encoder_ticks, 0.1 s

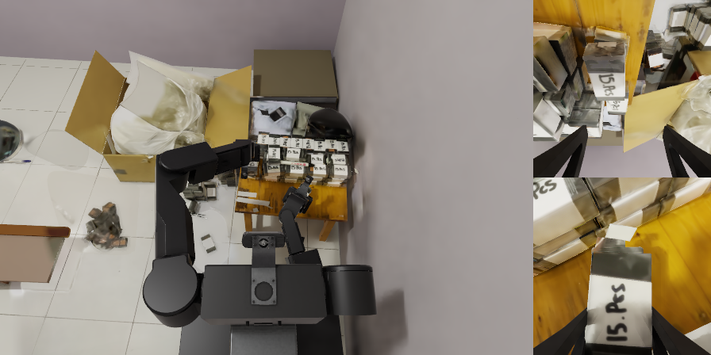R joints -11 -6 16 -93 11 -47 71, 448 -160 63, 54 -23 -81, -51 -85 -10, 50. L joints 82 -11 -107 66 -63 -50 33, 604 61 140, 41 0 -91, 2 100 0, 69. Camera -142 7 1247, 50 -2 -86, -1 -100 2
1920,1977,2231,988,2176,1516,2855,50,2978,1923,827,2800,1329,1474,2422,69

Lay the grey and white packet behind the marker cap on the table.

1921,2009,2267,1024,2149,1489,2832,34,2978,1923,827,2800,1329,1474,2422,70
